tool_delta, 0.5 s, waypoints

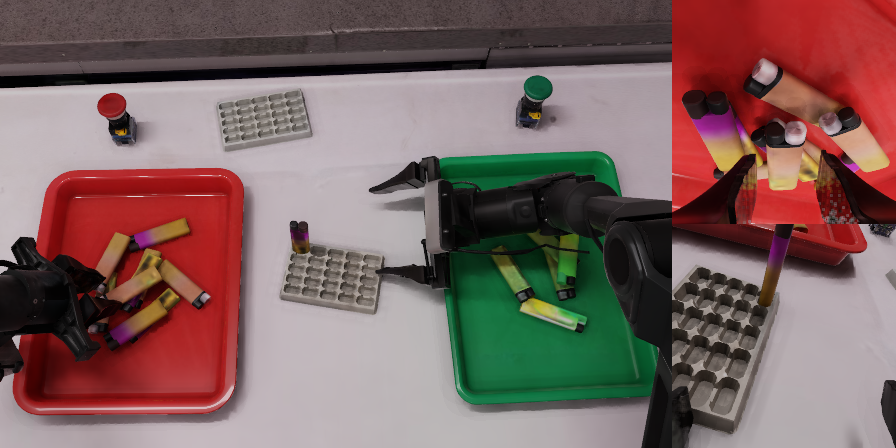R 57 838 392, -88 46 7, -5 -24 97, 100. L -279 817 296, 42 85 32, -58 -2 82, 33. Camera 871, 0 90 43, 100 0 0

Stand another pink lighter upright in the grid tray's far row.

R495498500501498501501 L505500520502502500501
